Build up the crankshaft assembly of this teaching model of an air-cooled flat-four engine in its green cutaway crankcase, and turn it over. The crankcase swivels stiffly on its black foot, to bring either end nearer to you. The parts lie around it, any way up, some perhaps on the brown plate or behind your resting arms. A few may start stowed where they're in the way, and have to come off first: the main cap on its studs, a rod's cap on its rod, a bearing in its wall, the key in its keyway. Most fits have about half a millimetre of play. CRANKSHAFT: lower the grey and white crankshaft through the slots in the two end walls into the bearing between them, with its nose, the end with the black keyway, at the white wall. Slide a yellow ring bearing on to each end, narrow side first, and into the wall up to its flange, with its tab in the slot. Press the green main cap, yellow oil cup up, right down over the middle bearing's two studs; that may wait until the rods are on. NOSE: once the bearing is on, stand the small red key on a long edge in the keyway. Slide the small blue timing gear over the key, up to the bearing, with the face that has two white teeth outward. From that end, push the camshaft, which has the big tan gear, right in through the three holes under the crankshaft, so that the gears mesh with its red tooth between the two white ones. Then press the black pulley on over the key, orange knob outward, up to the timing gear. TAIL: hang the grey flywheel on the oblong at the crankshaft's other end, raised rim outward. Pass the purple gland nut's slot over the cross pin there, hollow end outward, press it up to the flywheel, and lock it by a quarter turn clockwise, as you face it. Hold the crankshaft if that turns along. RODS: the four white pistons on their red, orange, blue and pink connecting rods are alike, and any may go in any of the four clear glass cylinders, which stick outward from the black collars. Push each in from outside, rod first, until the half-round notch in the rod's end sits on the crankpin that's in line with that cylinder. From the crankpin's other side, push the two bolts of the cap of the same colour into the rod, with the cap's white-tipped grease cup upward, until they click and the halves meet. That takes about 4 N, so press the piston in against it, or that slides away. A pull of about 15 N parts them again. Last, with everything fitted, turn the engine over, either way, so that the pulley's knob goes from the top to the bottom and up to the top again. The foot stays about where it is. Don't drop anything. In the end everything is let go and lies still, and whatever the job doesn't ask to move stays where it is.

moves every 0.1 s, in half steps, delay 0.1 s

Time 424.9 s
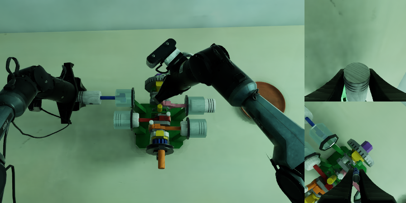C563 R511667346469590530570500571010 L450686345526592529500470595040

L510508501
L512508500
L516508500
L514508500
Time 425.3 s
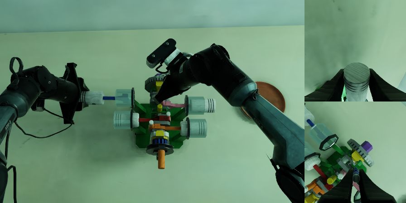C563 R511667346469590530570500571010 L452686345526592529501470595040

L514506502
L512506502
L513504504
L513504504
